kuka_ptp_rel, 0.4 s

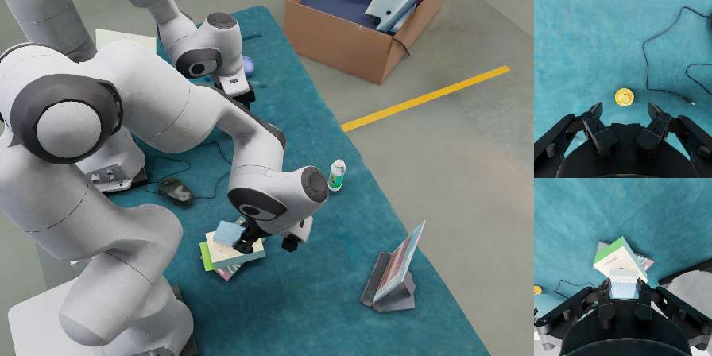R joints -48 -20 64 -163 48 122 -32, 239 -134 105, -37 29 -88, -63 -78 1, 46. L joints 3 -3 -1 -166 -2 163 48, 344 262 78, 0 -1 -100, -100 -2 0, 85. Camera 113 -615 1080, 21 52 -83, 93 -36 0

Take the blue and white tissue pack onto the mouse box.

R: PTP_REL {A1 -0.29, A2 0.28, A3 0.05, A4 0.02, A5 -0.21, A6 0.22, A7 -0.12}
R: GRIP(29.7)
L: PTP_REL {A1 0.19, A2 0.40, A3 0.03, A4 -0.01, A5 0.81, A6 0.38, A7 -0.55}
